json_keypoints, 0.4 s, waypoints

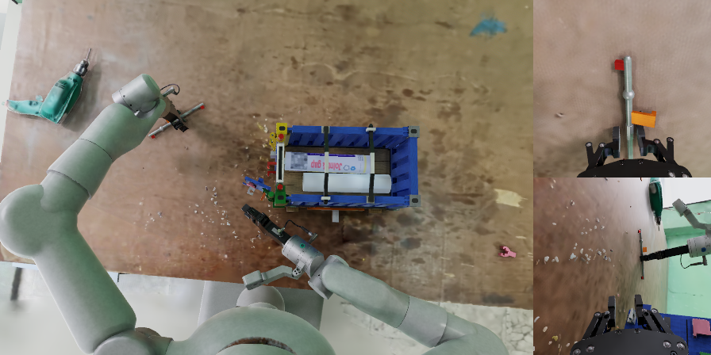R 295 81 77, 44 81 -39, 35 25 90, 24. L 522 317 17, 9 -13 -99, 75 66 -2, 21. Camera 265 32 1150, 12 2 -99, 16 -99 0
{"right": {"points": [241.9, -15.1, 124.6, 287.5, 76.0, 57.6, 302.6, 87.0, 97.1]}, "left": {"points": [511.3, 332.3, 135.2, 537.1, 330.1, 16.2, 506.0, 303.0, 17.2]}}

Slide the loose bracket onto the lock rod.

{"right": {"points": [252.7, -93.4, 148.5, 276.0, -24.8, 50.3, 293.3, 0.8, 82.3]}, "left": {"points": [503.9, 337.2, 198.4, 531.4, 324.6, 80.4, 499.4, 297.7, 83.3]}}
